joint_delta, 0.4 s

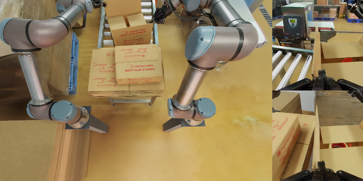R joints 86 -71 86 -93 -47 72, 594 -128 1110, -10 69 -72, 99 16 2, 1. L joints 82 -49 69 -135 -142 -118, 789 215 1102, 15 -81 -56, -99 -17 -2, 0. Camera -182 -2 1822, 36 -1 -93, -2 -100 0

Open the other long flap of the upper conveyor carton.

R500492508498496501499 L500500500500500500499
